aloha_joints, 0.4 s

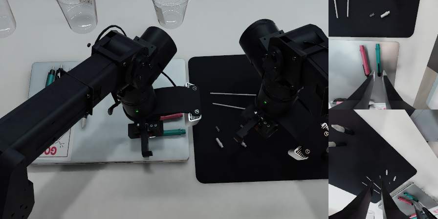R joints 22 108 91 -71 1 162, 337 -164 83, -1 -1 -100, -65 76 0, 17. L joints -35 122 104 -67 6 53, 346 42 57, -3 -15 -99, -100 -4 3, 19. Camera -3 4 849, 44 1 -90, -1 -100 -2
[-0.613, 2.127, 1.816, -1.164, 0.111, 0.923, 0.21, 0.386, 1.883, 1.592, -1.244, 0.019, 2.831, 0.20]

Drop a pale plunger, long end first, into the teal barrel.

[-0.615, 2.108, 1.818, -1.154, 0.121, 0.898, 0.21, 0.386, 1.883, 1.592, -1.244, 0.019, 2.831, 0.19]
